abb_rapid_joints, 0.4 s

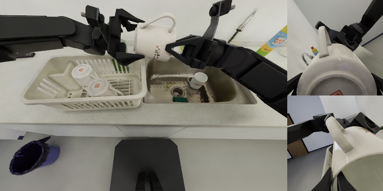R joints -44 48 51 -112 -95 31 20, 459 -51 264, 4 99 13, 94 0 -34, 7. L joints 88 -44 -101 99 41 -26 41, 497 25 262, -18 -98 9, -84 11 -54, 90. Torso joints 78. Base. Camera 220 24 413, 51 -1 -86, -2 -100 0
T_ROB_R: MoveAbsJ [-44.3,47.7,51.0,-111.8,-95.3,31.0,20.3], vmax, fine, tool0;
T_ROB_R: g_MoveTo 7.1;
T_ROB_L: MoveAbsJ [87.7,-43.8,-100.7,99.2,40.9,-25.7,41.4], vmax, fine, tool0;
T_ROB_L: g_MoveTo 90.3;
Set_torso [78.1];
Set_base [0.0,0.0,0.0];

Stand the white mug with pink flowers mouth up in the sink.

T_ROB_R: MoveAbsJ [-44.1,50.2,51.2,-111.0,-95.8,35.2,21.9], vmax, fine, tool0;
T_ROB_R: g_MoveTo 0.0;
T_ROB_L: MoveAbsJ [87.7,-43.6,-100.7,99.3,41.0,-25.7,41.1], vmax, fine, tool0;
T_ROB_L: g_MoveTo 100.0;
Set_base [0.0,0.0,0.1];
